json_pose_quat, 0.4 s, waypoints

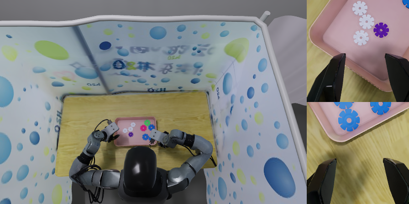R 211 -81 110, 21 22 -95, 91 -40 11, 50. L 238 181 105, 36 -45 -82, -80 -61 -1, 42. Camera 44 -23 1134, 36 0 -93, 4 -100 2
{"right": {"position": [0.211, -0.081, 0.110], "rotation": [0.034, -0.823, -0.547, -0.152], "gripper": 0.050}, "left": {"position": [0.238, 0.181, 0.105], "rotation": [0.130, 0.853, -0.425, 0.273], "gripper": 0.042}}

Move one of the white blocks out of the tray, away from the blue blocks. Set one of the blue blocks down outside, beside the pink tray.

{"right": {"position": [0.222, -0.038, 0.087], "rotation": [0.008, -0.795, -0.606, -0.037]}, "left": {"position": [0.260, 0.160, 0.087], "rotation": [0.131, 0.835, -0.483, 0.231]}}
